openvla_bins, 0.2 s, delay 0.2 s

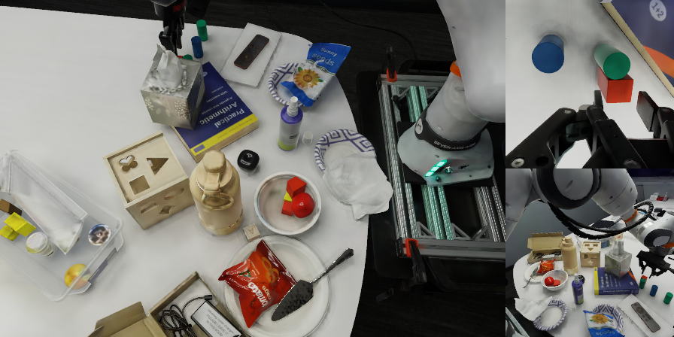R -210 -325 1027, -6 56 82, -18 81 -57, 40. Camera 848, 0 -46 -89

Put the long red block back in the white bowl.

127 130 133 128 128 128 115
